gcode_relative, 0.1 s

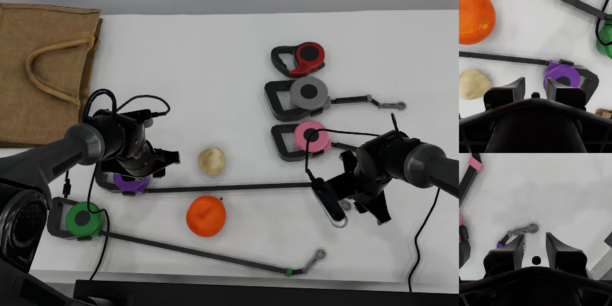R 249 -161 67, -2 -1 -100, -90 -43 2, 30. L 282 252 89, 7 5 -100, -19 98 3, 30. Camera 10 15 864, 38 9 -92, 5 -100 -7

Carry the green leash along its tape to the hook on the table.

T1 G91 G1 X-3.7 Y2.6 Z-0.3 A-0.1 B0.0 C0.8 S30.3
T2 G91 G1 X-2.6 Y6.9 Z-0.5 A-0.1 B0.4 C-0.4 S30.6
